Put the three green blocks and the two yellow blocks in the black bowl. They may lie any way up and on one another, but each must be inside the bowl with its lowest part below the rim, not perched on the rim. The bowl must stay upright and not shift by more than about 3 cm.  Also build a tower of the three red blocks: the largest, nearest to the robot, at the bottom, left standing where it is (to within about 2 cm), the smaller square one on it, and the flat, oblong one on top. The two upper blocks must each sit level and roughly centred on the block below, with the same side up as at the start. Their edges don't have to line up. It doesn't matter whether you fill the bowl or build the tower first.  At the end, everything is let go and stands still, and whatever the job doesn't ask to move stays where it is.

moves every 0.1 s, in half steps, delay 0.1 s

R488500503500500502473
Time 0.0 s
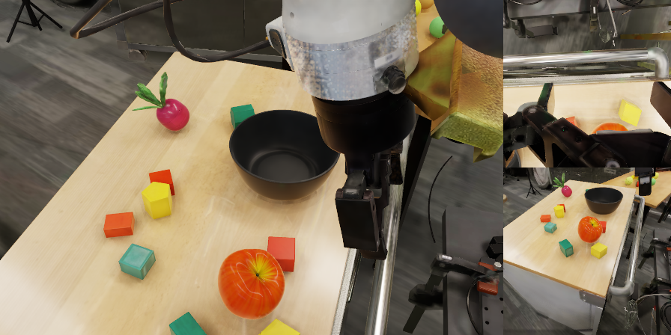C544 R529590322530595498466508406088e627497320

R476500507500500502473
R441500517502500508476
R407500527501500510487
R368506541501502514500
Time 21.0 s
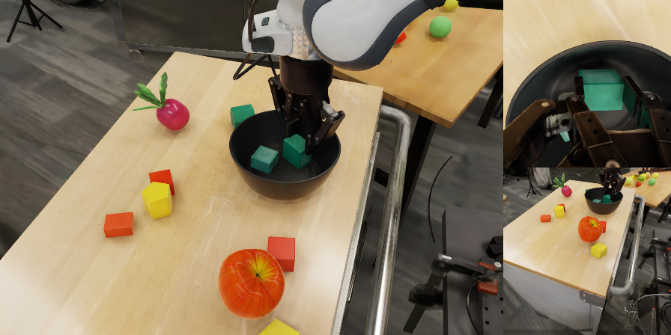C544 R517627392501600502563501422039e603500337

R502500494
R502498494
R500496494
R500496494
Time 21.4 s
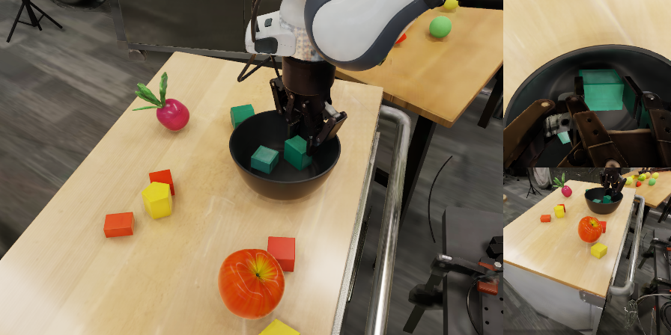C544 R517627392501600501563500423039e603500337

R500496494
R500496494498500502515
R500496494498500502515
R500496494498500500515
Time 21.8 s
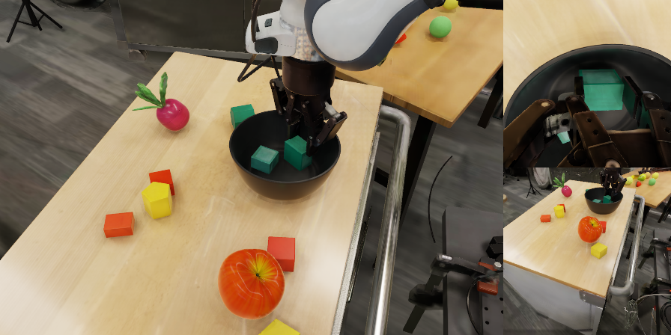C544 R517627392500600500563500423046e603500337

R500494494500500500508
R500482494
R500468496
R499430482500506502500
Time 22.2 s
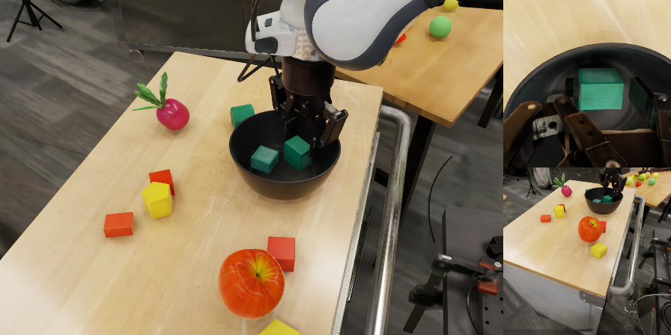C544 R517627392500600501563501423054e604500336

R500394468500514502500
R496366426498534504500
R492352387498550506500
R488370347498568508500
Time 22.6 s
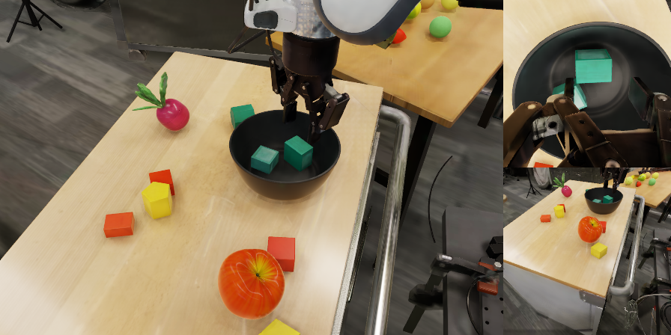C544 R514612386496600501555503416054e612498331

R489396323498578510500
R495440312498584510500
R501472310498588510500
R501490316498590510500
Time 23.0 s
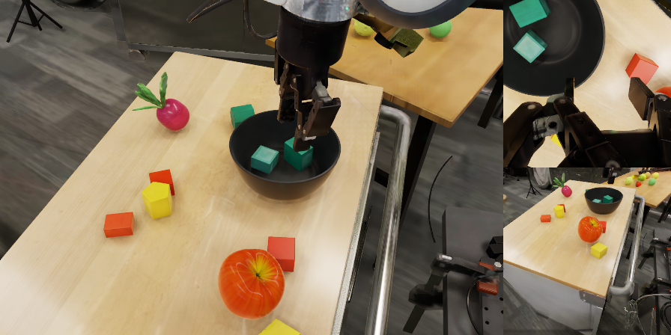C544 R510599360491600502520504402054e623497321

R495498322497590512500
R491500325499590514500
R489500329499590516500
R490518347499582514500
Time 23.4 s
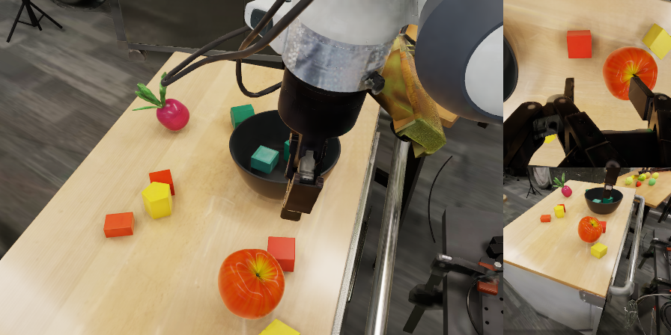C544 R507600333486599507477503403054e629498314

R491536363499574512500
R495560404500558510500
R495574438500544506500
R493576474500528502500
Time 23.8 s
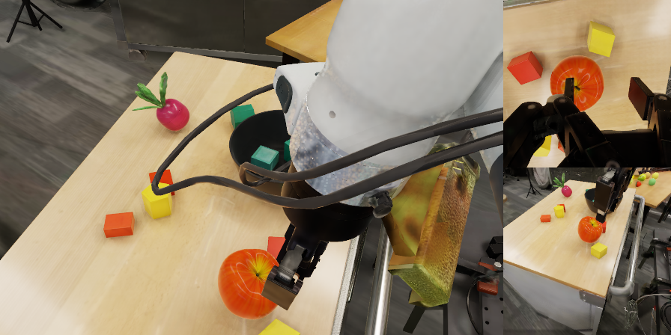C544 R507606313482598511449500414054e629499310

R492570496500518500500
R490554503500510500500
R492538504500508498500
R492522500502506498500
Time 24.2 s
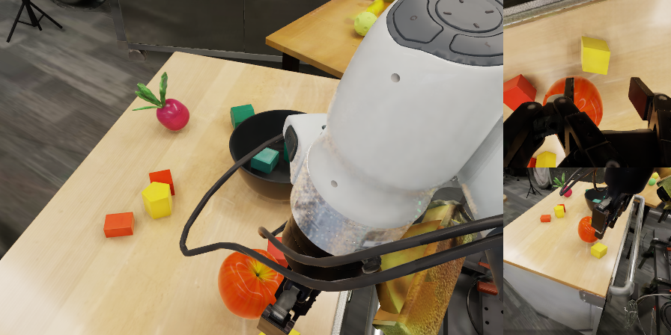C544 R507614313483598510444499417054e625498310

R494512500
R494504498
R494502498
R494502500
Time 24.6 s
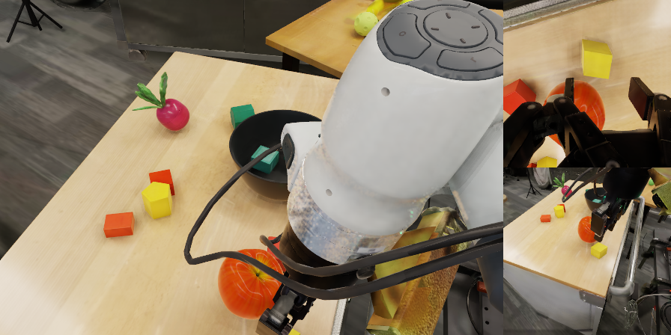C544 R506616313483598510444499417054e624498310

R494502500
R494502500
R494502500
R494502500
R494502498
R494502498
R494500498
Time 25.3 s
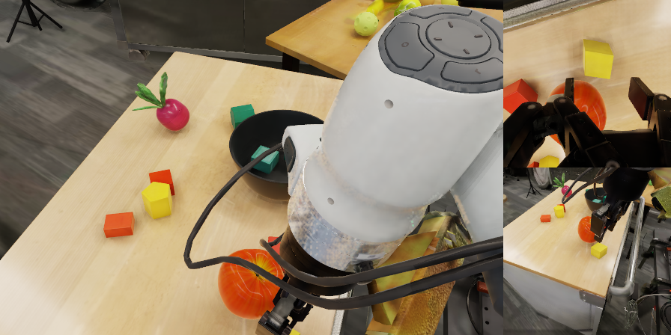C544 R506616313483598512443501418054e623498310

R494498500
R496498500
R496498500
hold
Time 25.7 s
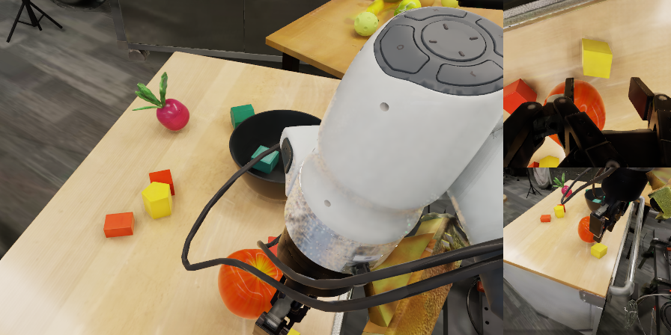C544 R506616313483598512442500418054e622498311

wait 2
R498510498500496500506
R500522498500494500506
R500548498500494500500
R504570500
R506576502
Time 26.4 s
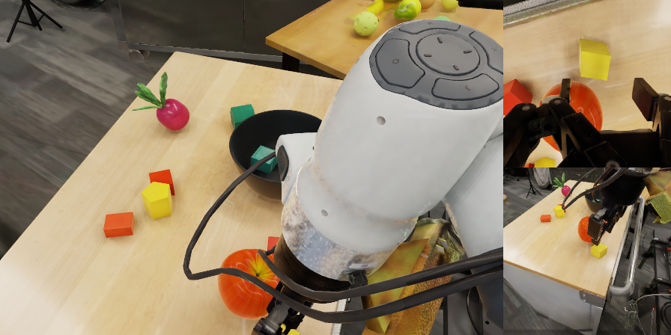C544 R505620312483598513444501417060e619498312

R508574500
R506554500
R506538500
R506522500
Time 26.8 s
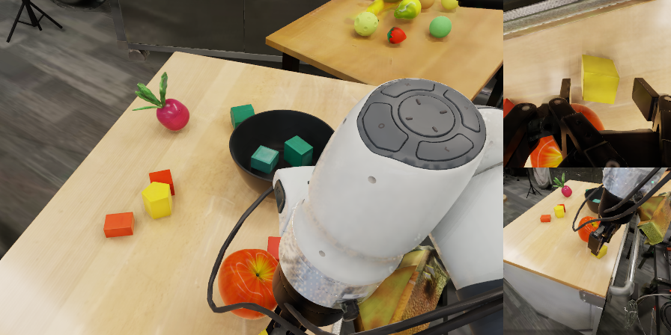C544 R505629312483598512445500417060e612498315

R506512502
R506506502
R506504504
R508502504
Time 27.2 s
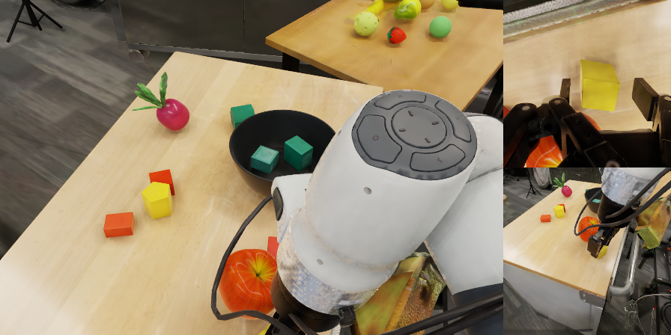C544 R505630312483598511445500417060e610498316

R508502504
R508502504
R508502504
R508502504
R508502504
R506502504
R506500504
R504498504
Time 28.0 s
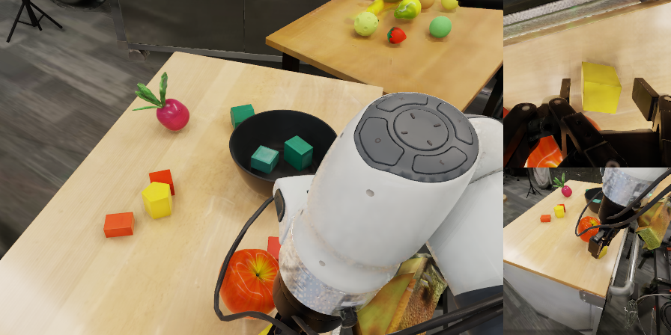C544 R506631312483598511445500417060e610498316

R502498504
R502498504
R502496504
R502496504
R502496502
R502496502
R502496502
R502496502
R502496502500500500460
R502496502500500500460
R502496502500500500460
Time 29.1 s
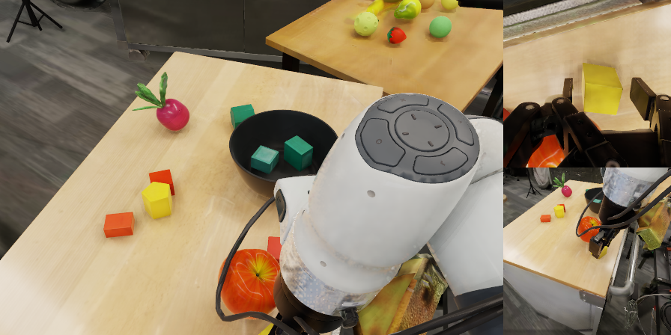C544 R506631312483598511445500417045e610498316

R502496502500500500460
R502482490500500500465
R503468476500500500468
R503430476500500500468
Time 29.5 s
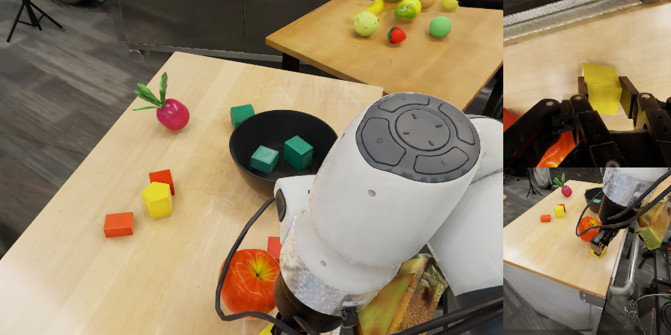C544 R505630312483598511444500417033e612498315

R505396478502498498468
R504366492
R504346502
R506342532
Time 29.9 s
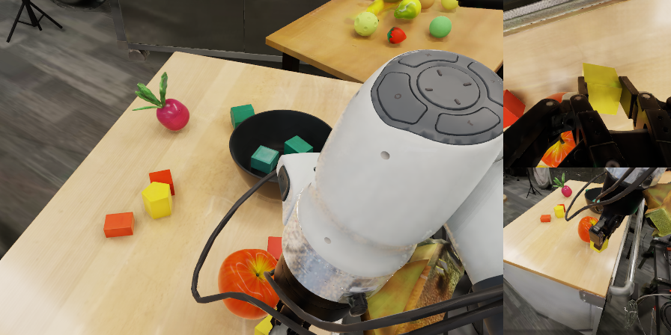C544 R505616310482598513443500418033e622498311

R507344556
R507366598496496496490
R504388628494496496490
R503428650494494496490
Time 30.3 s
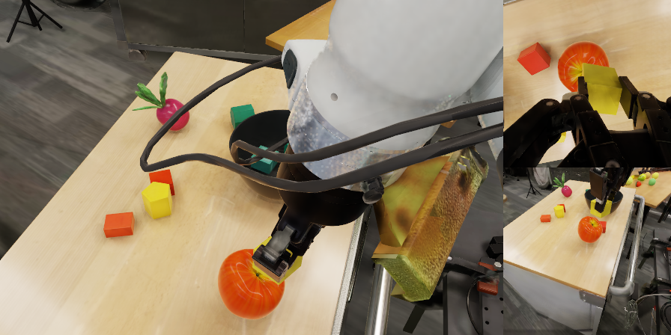C544 R505594324481597515443501418033e632499309

R498460662492494494490
R496498666494494494490
R494524668494494492490
R486564669496494492490
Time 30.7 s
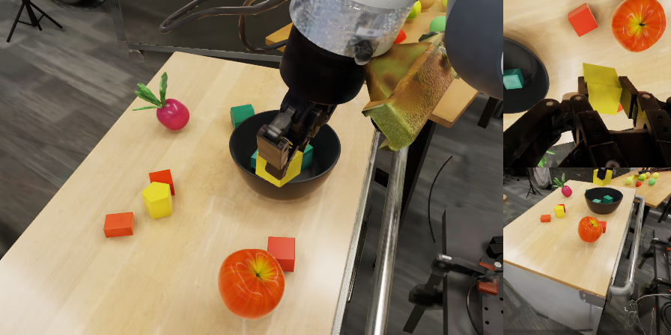C544 R506590349481597513442500418033e631499312

R477594675498492494490
R473618671498492496490
R472632667498492496490
R473626641498494496490
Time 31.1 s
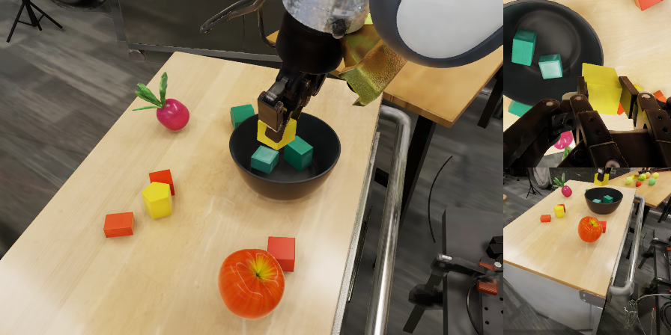C544 R506603375481597513442500418033e620497321

R474614617498494496490
R474592577498492496490
R474574547498492496490
R477550525500492498490
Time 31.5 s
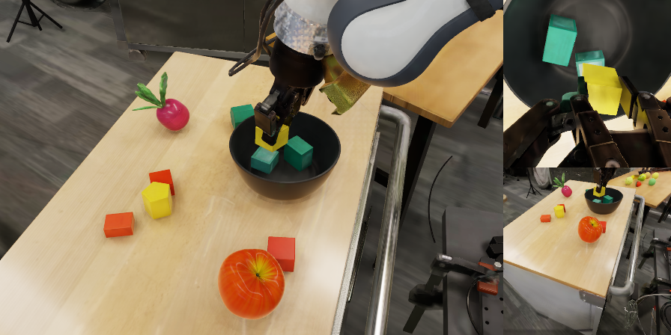C544 R505619388483598512442499418033e609498331

R481534515500494498490
R485520513502494498490
R487510513502494498490
R487506511502494498490
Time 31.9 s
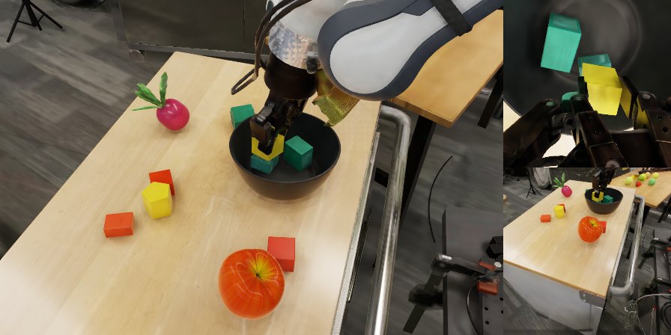C544 R504622389482598511443499418033e605499334

R489506511
R489508511
R489508511
R489508511
R489508511
R489508511
R492508510
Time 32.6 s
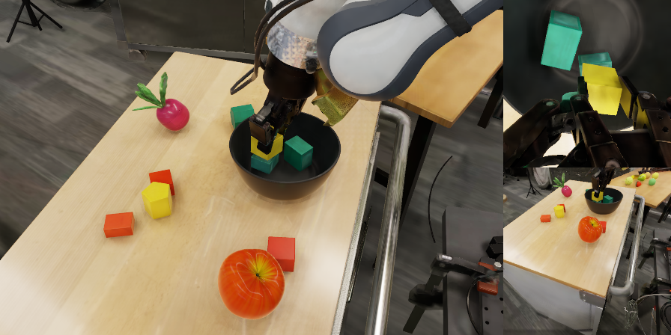C544 R504622389483598512444500417033e605499334

R494506508
R496504504
hold
hold
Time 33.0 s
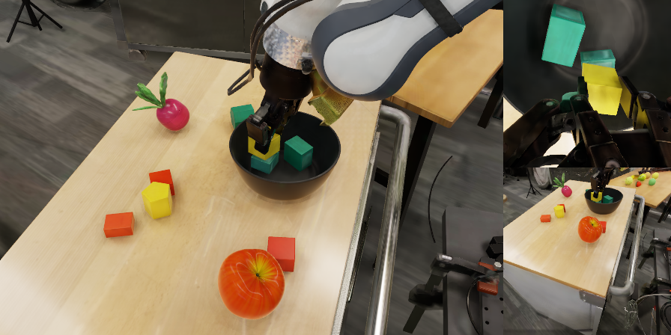C544 R503623390483598512444500417033e603500335

hold
hold
R500498500500498500532
R500498500500500500532
R500498500500500500532
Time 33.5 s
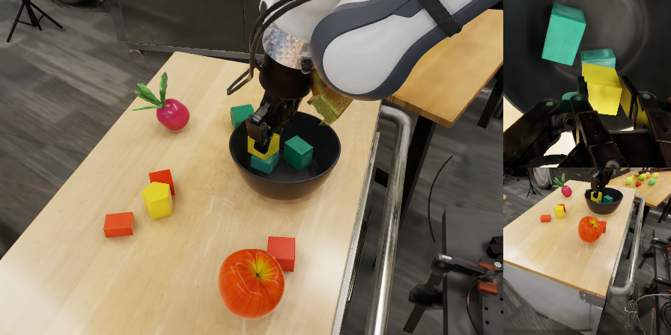C544 R503623390483598512445500417042e603500335

R500500498500500500523
R500488500498502500513
R500476502
R495446518496514496500
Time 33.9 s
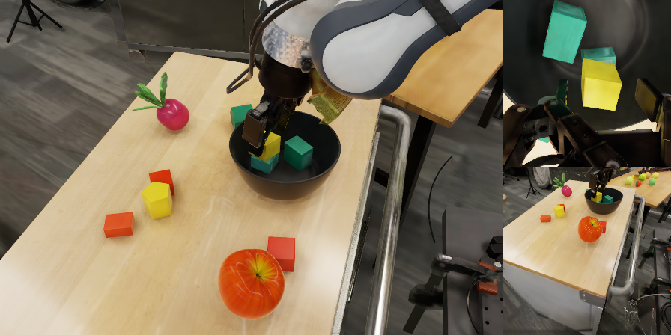C544 R502622391482598512445500417065e603500335

R493420530492526494500
R485416555487548489500
R478422573483566487500
R472466589479576485500
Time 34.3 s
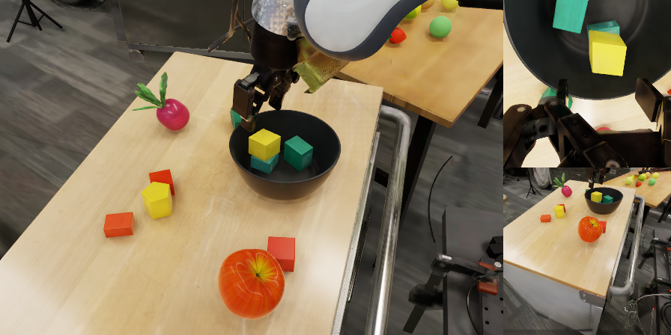C544 R500611398487599511432499427065e602501337

R463514598479580483500
R459550594479576483500
R458566586481568483500
R463556562485552487500
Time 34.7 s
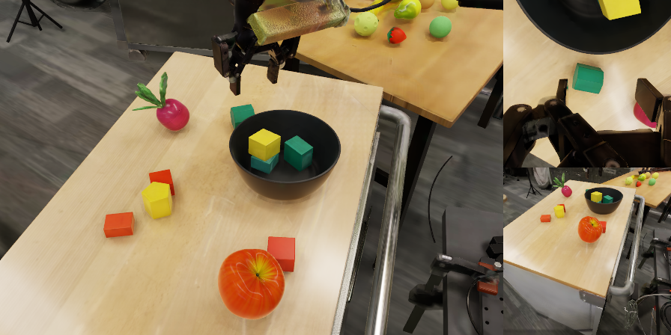C544 R497613413496600505410498456065e594505345

R470536541489540489500
R479514517490526494500
R488498501494518496500
R494490494494512496500
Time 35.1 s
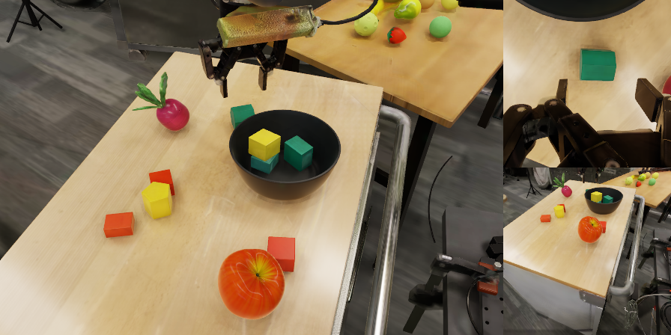C544 R493619419499600502405500468065e586510352

R501488488496510498500
R501490488496508498500
R503492486496508498500
R503492486496508498500
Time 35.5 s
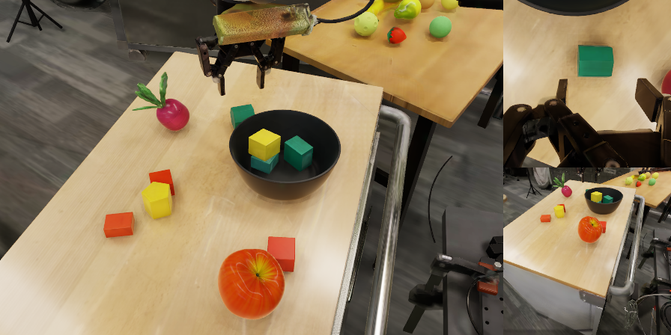C544 R493619419499600502405500469065e586511353

R503492486496508498500
R503492486496506498500
R503492486496506498500
R503492486496506498500
R503494486496506498500
R501494486496504498500
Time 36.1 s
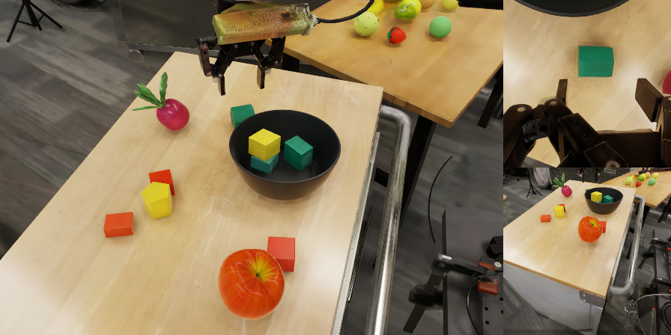C544 R493619419499600502404500470065e586511353

R501494488496504498500
R501494488496504498500
R503504486
R507516484
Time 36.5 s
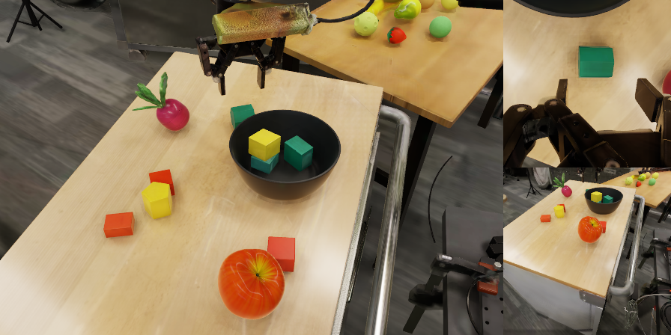C544 R493619419500600501404500470065e586511353

R507538484
R507560486
R503566488
R500564490
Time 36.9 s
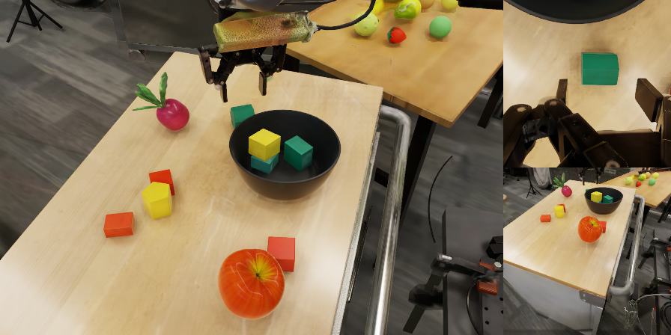C544 R494624418501600500404501470065e584512354

R498548492
R500532492
R500516492
R500506492
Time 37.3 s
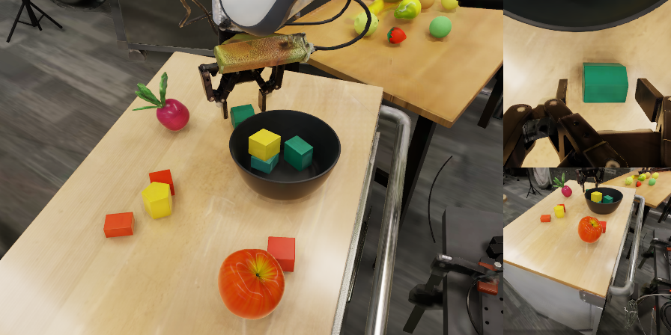C544 R494631418501600499404501470065e582514356

R500500492
R500500492
R502500492
R502500492
R502500492
R502500492
R502500492
R502500492
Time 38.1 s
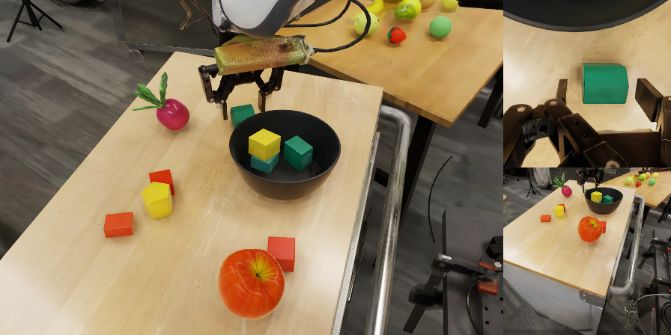C544 R493631418501600500404501471065e582514356

R502498492
R502496492
R502494492
R502494492
